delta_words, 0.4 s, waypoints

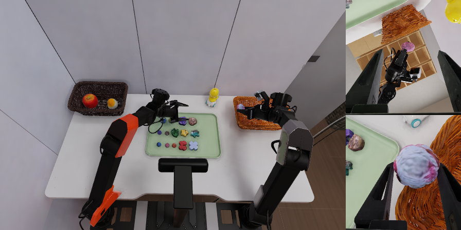R 356 767 562, -57 55 61, 82 31 48, 45. L 82 783 550, 87 43 24, -6 -39 92, 62. Camera 900, 1 83 56, 100 -2 0

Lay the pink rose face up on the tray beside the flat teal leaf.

R left 47 up 18 near 21 tipaway 6 ccw 1 tipleft 10 close 45 L right 68 up 25 near 16 tipaway 10 cw 4 tipright 11 open 1
